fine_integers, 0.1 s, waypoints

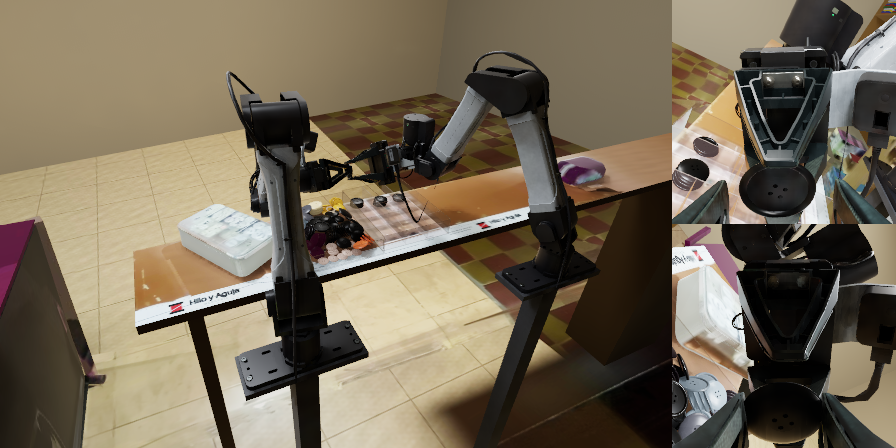R 344 24 153, -4 100 -1, 50 3 86, 35. L 346 50 155, 5 -100 0, -87 -5 49, 49. Camera -449 403 578, 77 -33 -55, -39 -92 0
34362,2413,15266,-4799,-19319,-18881,3494,34586,5012,15528,14369,-7953,8632,4908

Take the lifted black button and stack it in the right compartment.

34635,-403,15088,-4797,-19286,-18909,2848,34366,8139,15112,14430,-7878,8618,4992
